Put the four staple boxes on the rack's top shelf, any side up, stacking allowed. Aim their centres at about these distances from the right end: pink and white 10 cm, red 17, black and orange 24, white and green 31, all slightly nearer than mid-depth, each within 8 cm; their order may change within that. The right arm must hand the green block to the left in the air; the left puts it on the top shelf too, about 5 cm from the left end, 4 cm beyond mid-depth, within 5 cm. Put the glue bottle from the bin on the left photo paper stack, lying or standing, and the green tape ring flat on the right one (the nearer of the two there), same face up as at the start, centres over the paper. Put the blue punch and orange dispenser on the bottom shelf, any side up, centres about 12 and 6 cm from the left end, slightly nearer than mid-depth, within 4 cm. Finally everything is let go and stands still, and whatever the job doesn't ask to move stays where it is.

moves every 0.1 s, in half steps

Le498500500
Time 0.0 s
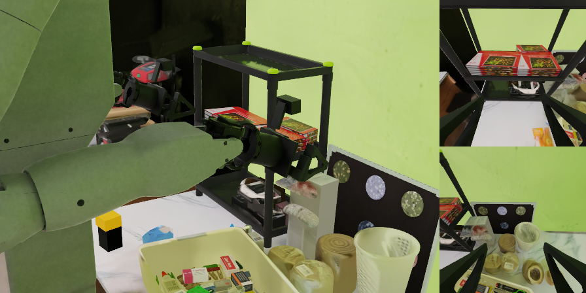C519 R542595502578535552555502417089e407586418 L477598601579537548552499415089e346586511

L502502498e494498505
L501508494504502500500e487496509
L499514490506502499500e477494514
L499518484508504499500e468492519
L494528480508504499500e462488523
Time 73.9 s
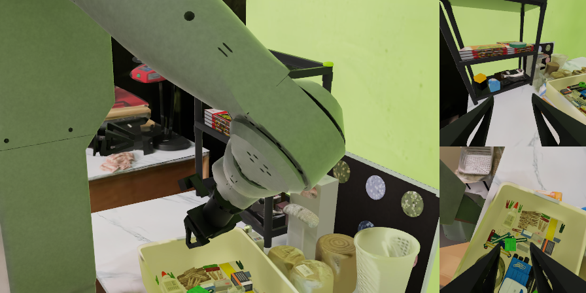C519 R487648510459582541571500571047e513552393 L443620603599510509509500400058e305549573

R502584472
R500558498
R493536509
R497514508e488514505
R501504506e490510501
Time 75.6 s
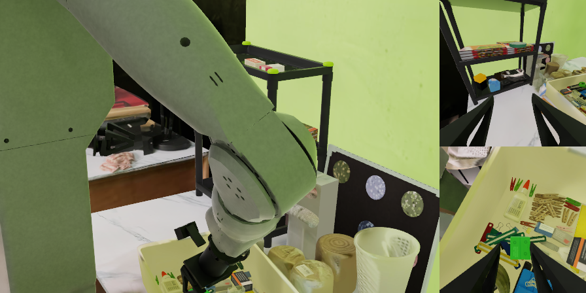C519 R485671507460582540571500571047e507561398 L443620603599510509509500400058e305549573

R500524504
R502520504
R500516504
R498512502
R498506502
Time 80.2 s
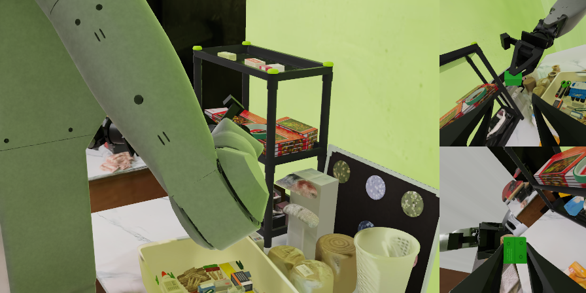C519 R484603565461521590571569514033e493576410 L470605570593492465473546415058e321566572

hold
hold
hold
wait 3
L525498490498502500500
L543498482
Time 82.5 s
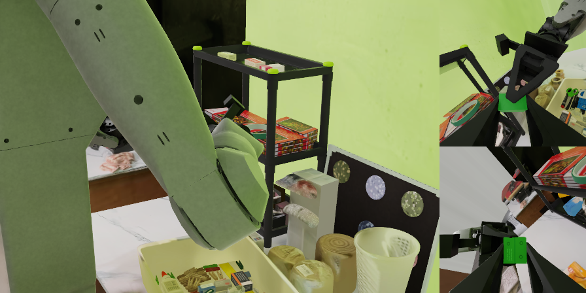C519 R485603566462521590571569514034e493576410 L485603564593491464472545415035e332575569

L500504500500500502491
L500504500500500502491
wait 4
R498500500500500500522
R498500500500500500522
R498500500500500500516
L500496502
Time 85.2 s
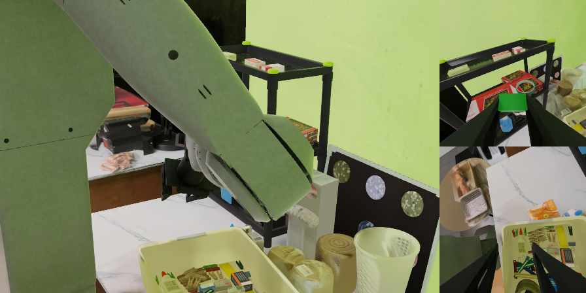C519 R473632531465582546593524530053e507563401 L479573611598516512510516402035e320558584

R472542474479478470500 L507420602482466520490
R476532482484482475500 L509418604481466518490
R489520489488488483500e525492532 L520432591483472516490
R500506500495494492500e528486524 L524450564489480509490
R508500505497496494500 L527464556491482509490
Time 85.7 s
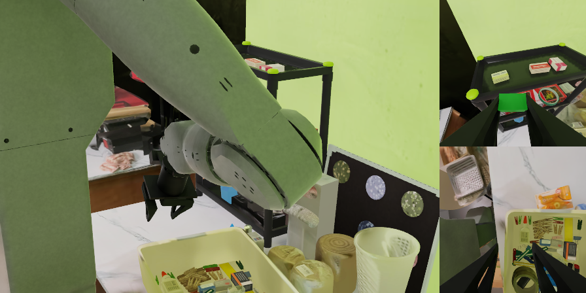C519 R467638526472591532591514539053e510563407 L482557633589532533533506406035e330561591

R512500505499500492500 L523472554491482509490
L553480572489478511490
R496502498e519486510 L584484587489472513490e637530554
R496502498e525482514 L617504594487468517490e676530561
R504496504 L644514606488464519490e708528562
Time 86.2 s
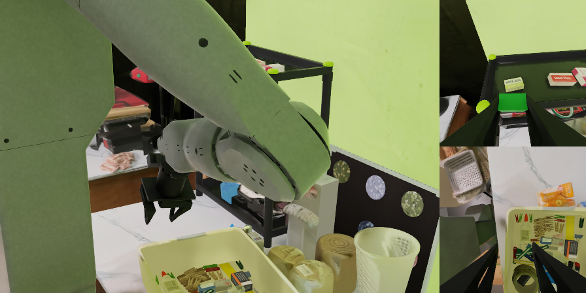C519 R467639525474592530591513539053e513561409 L491557644581541542546502411035e346566597

R517492513 L665520614488462521490e734522562
R498502498 L685530620486460523490e758512562
R489506491e519484508 L676552607485466529490e740498561
R493504495e521484510 L665570594483470534490e722486561
R506496503 L643568578485476529490e684474560
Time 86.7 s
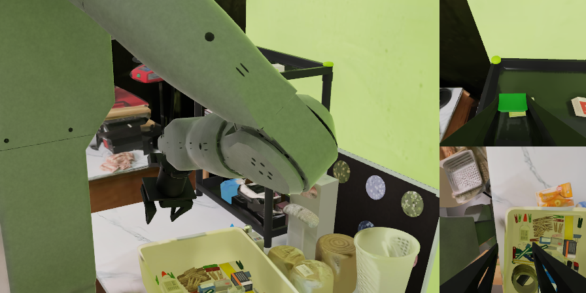C519 R467639525474592530591513539053e515559410 L504564655572550549556501417035e365568602

R515492511 L620562562488482525490e646466557
L595548548492486521490e611460554
R491506493 L569538536495490516490e577458549
R493504495 L544522526497494510517e549468536
Re510492505 L522504520498496504517e524478522
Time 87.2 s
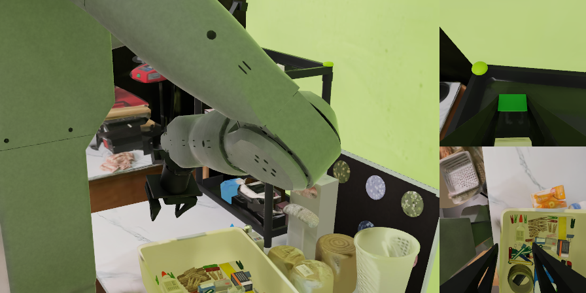C519 R468639526475592531591511539053e516558411 L518571661564558551561502421044e380563609

Re508492505 L501500514500498502513
L496502502
hold
L502502496
L502504498
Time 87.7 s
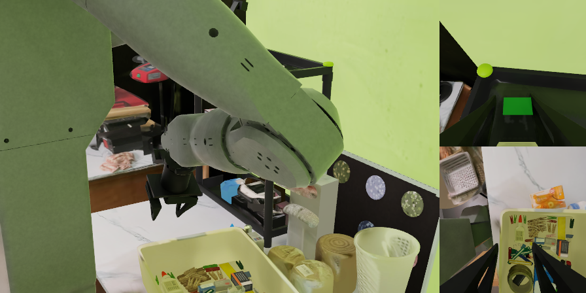C519 R469638527476592532591511539053e517558411 L518571662563558552562503421050e381562611

hold
hold
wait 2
R496522504 L500486500502500498500
R495542508 L500472500505500493500
R491582517 L483444491511504483500
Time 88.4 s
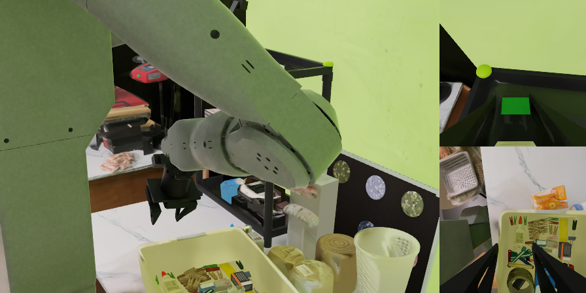C519 R469643528475591532592511539053e516560414 L518568661565556552561502421050e378561611

R490608523 L468420483516510475500e422460527
R484610520498500502496 L420436461518522472500e352432531
R479590518 L408464460514526479500e345428524
R489548511e471530515 L405484452511526483500e351430513
R495516507e478520500 L430494456509522489500e386442508
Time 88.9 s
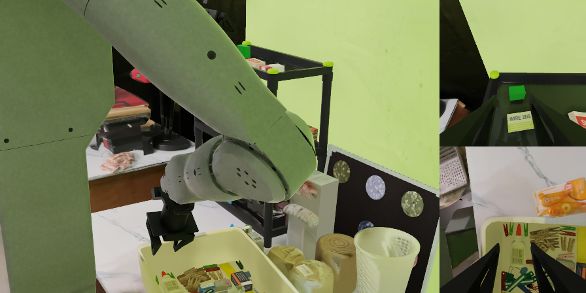C519 R467663533475591532592511539050e511567421 L506557656580538546550499414050e357552615

R494512503 L436494457507520489500e398440505
R491516493 L439494465507518491500e410438504
R498508496 L449496470505514493500
R496514498 L453502472505514493500
R496512500 L455504472503512494500
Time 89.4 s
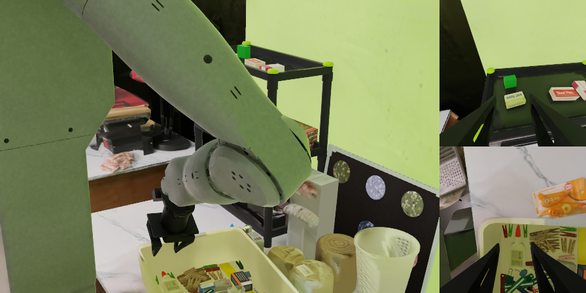C519 R467665533475591532592511538050e509569421 L495554648589529537538499408050e339539616

R496508500e486512497 L458504476504512496500
R496504498e485510493 L470502475504510498500
R493504495 L470508481502510498500
R495506492 L471508485502510498500
R498504496 L468510483502510498500
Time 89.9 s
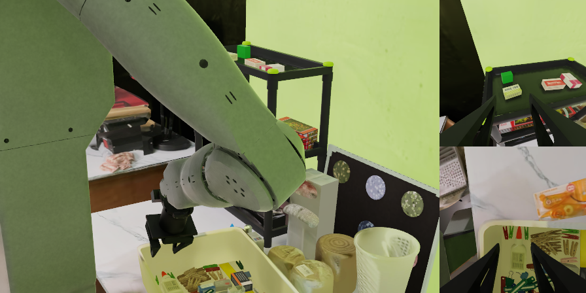C519 R466665533475591533591512539050e508570421 L487553645593524530531500405050e330529616

R500502498 L470514477502510500500
L476512474500510500500
L476514476500510500500
L474512478500510498500
L470512477502510498500
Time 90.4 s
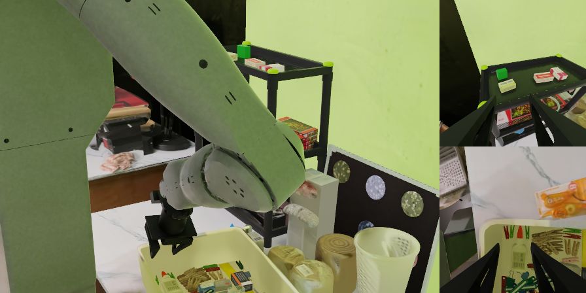C519 R466666533475591532591512539050e508570421 L482553640595521522522500403050e323523614

L461516471502512498500
L425540450500528498500
L392560433498540498500
L364582420498552502500e402552372
L339598410498560504500e399554358
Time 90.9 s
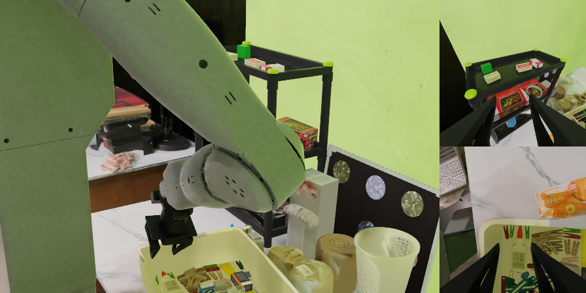C519 R466666533475591532591512539050e507570421 L470558630598518500500501400050e313528603

L338600418499554506500e411552361
L347598431497546506500e427542376
L383576448499534506500e451540402
L425548472498518504500e473540426
L473518494
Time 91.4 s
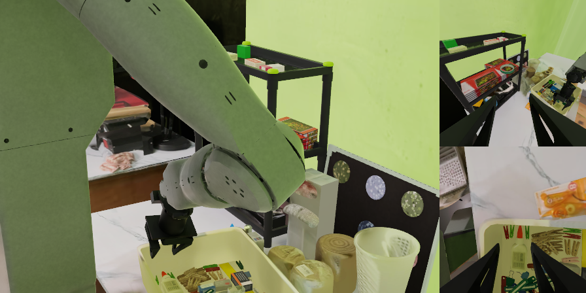C519 R466666533475591532591512539050e507570421 L446574618594522473473498404050e302536582

L498496504
L504492502
L502496500
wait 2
R502524500
R506548499
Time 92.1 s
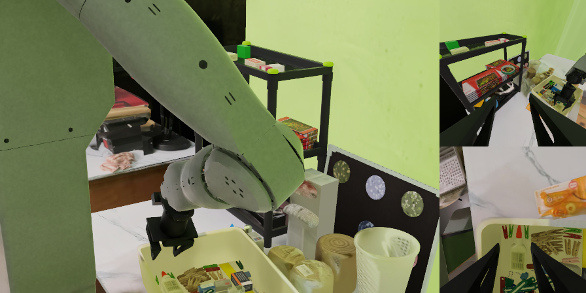C519 R467668533475591532592512539050e507571421 L446573618594521473473499404050e302537581

R504556500
R492552499
R490542501
R490532503e472520504
R496524502e474518500
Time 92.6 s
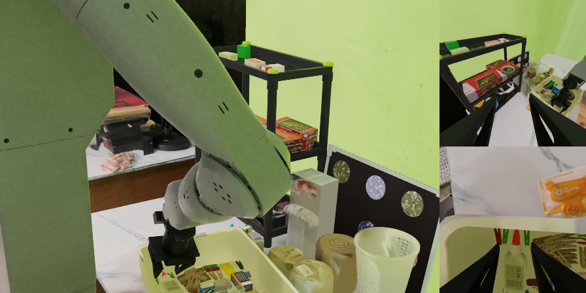C519 R468679533475592532592511539050e503574424 L446573618594521473473499404050e302537581

R494522499
R490518497
R496512504
R496504504
R496502502
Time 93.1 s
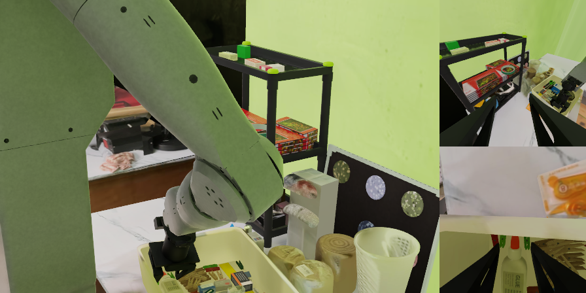C519 R467682532475592532592512538050e501576425 L446573618594521473473499404050e302537581

R496500500502498502461
R496500502502498502461
R498500500500500500475
R502500500500500498488
R502500502500500500491
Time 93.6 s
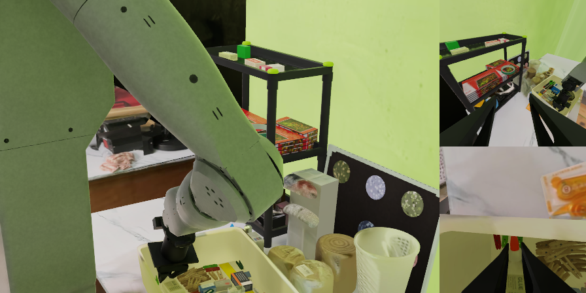C519 R466682532474591532591513539019e501576424 L446573618594521473473499404050e302537581

R502500502500500500492
R500500500500500500492e492504497
R498490500e493502491
R500480498
R504456496
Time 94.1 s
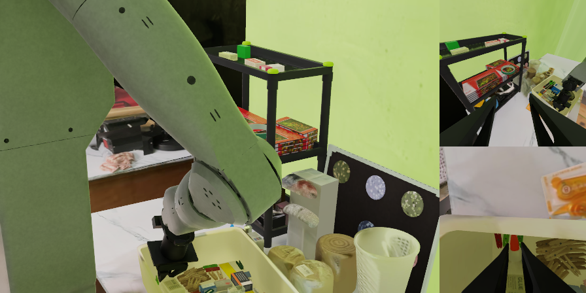C519 R466680532474591531591512539019e501576423 L446573618594521473473499404050e302537581

R508432497
R514422495
R519420492
R516450497
R508478499
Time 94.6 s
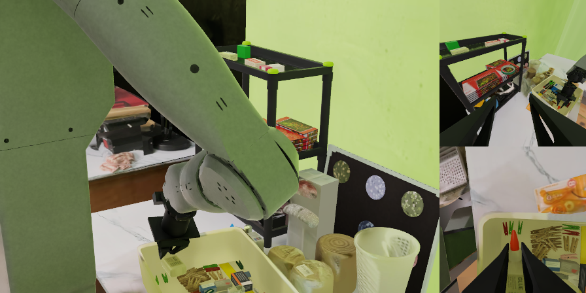C519 R468665531474591532591512540019e505571417 L446573618594521473473499404050e302537581

R506498497
hold
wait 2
R502476498
R504454498
R506416524506498495490
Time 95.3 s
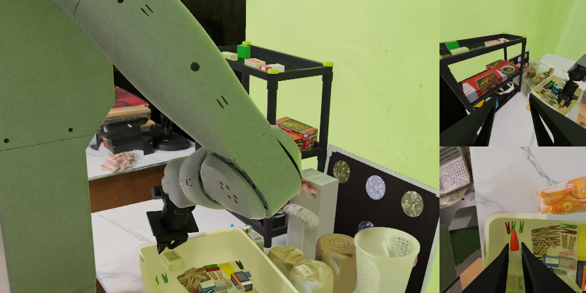C519 R467660531474591531591512540019e506570418 L446573618594521473473499404050e302537581

R522396546509496487490
R522402594518490478490
R517422627524486472490e536494589
R507432646525484470490e530498612
R501430646524484472490
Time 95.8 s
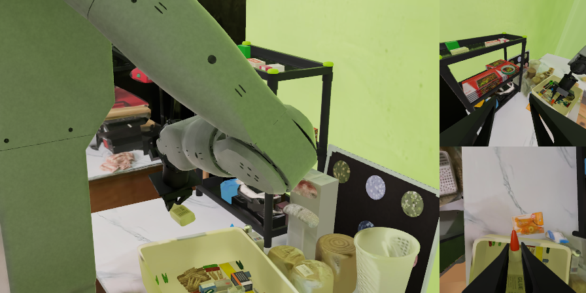C519 R471642553489590542587489548019e513567431 L446573618594521473473499404050e302537581

R511430646523486470490
R510432642523484470490
R508436638523484470490
R508434640523486470490
R509432642523486470490
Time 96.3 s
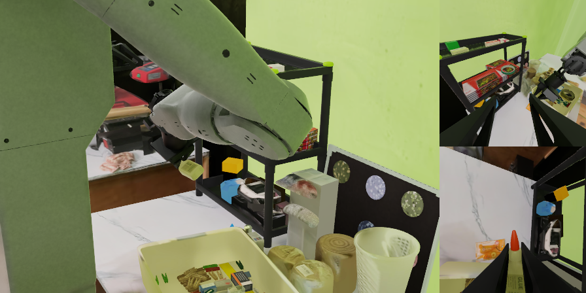C519 R473628585505582558574458553019e515565456 L446573618594521473473499404050e302537581

R505430642523484470490
R507428642523484470490
R509428642523486470490
R516430637522488472490e482474596
R524432632520488474490e478476586
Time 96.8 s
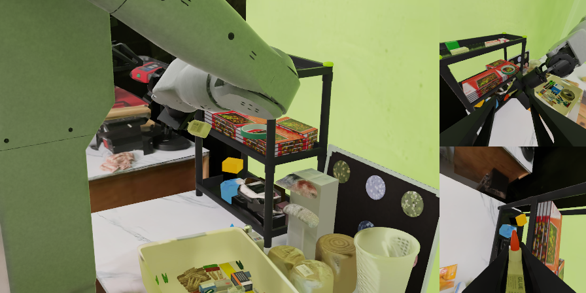C519 R477612618516567573554432550019e514558480 L446573618594521473473499404050e302537581

R539448597513492485490
R552464566505496492490
R550476538
R546484524
R519490512e496506498
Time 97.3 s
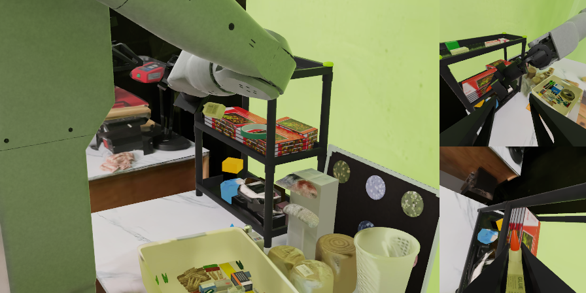C519 R487606631518563576548427549019e513553489 L446573618594521473473499404050e302537581

R505494506e494512497
hold
R496508496
hold
hold
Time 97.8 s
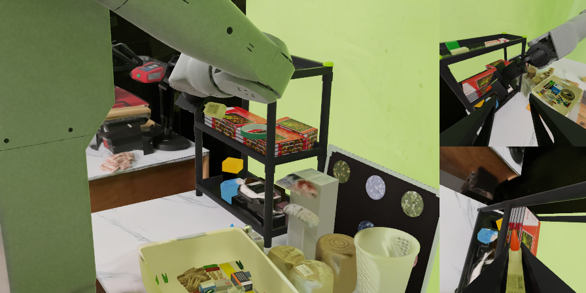C519 R487606631518563575548428549019e513554489 L446573618594521473473499404050e302537581

R502496502
hold
hold
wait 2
R524504518
R545508532
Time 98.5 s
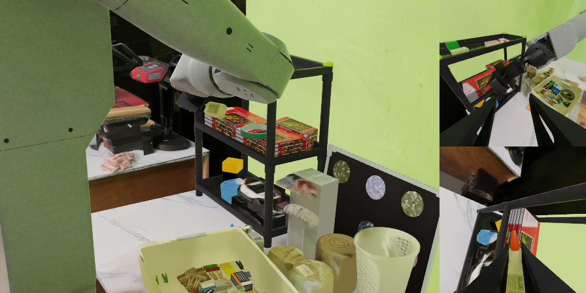C519 R488607632517563576548428549019e512554489 L446573618594521473473499404050e302537581

R551510532
R541502529
R528502524e489504513
R518504522e485506511
R516506517
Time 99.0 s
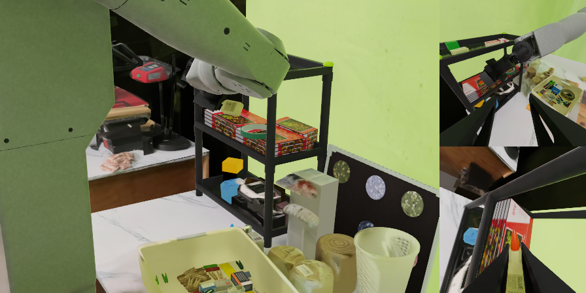C519 R499607639518562576548427548019e511553493 L446573618594521473473499404050e302537581

R509510511
R509510507
R509510507
R507510507
R507510507500498500490
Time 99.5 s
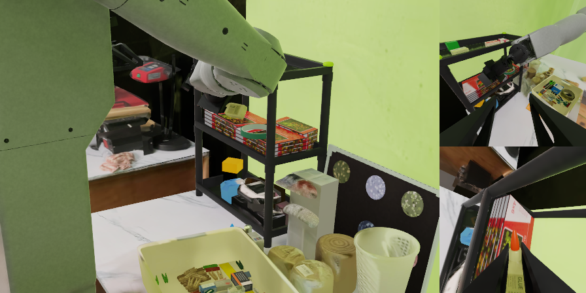C519 R501609641518562576548427549019e510553494 L446573618594521473473499404050e302537581

R505508508
R502506504500500500515
R498502502500500500515e492508499
R496502500498498500512
R494504499
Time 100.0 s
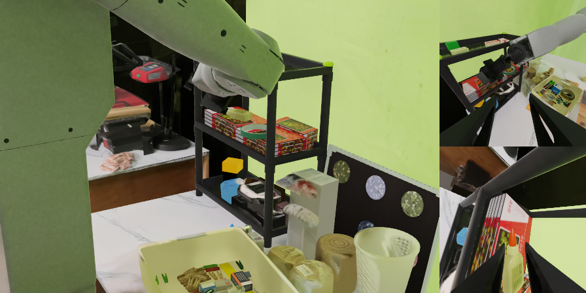C519 R503609642518562576548427548032e509553495 L446573618594521473473499404050e302537581

R494506497
R496504498
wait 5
R492496497
R485492493
R468484481
